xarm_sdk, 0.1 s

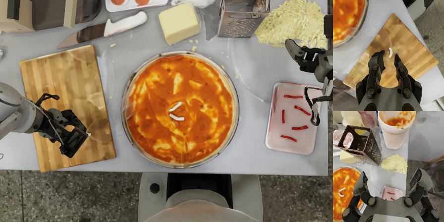R 456 -237 224, 80 13 -58, 14 -99 -3, 121. L 241 354 70, -26 -35 -90, -80 60 0, 25. Camera 302 11 833, -1 11 -99, 0 -99 -11
right.set_servo_cartesian([456.1, -237.2, 224.3, -177.4, -54.4, 6.1])
right.set_gripper_position(850)
left.set_servo_cartesian([240.9, 354.3, 70.1, -179.9, -26.3, -126.9])
left.set_gripper_position(175)

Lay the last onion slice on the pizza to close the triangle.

left.set_servo_cartesian([240.6, 358.6, 70.0, -179.9, -26.2, -127.9])
left.set_gripper_position(182)
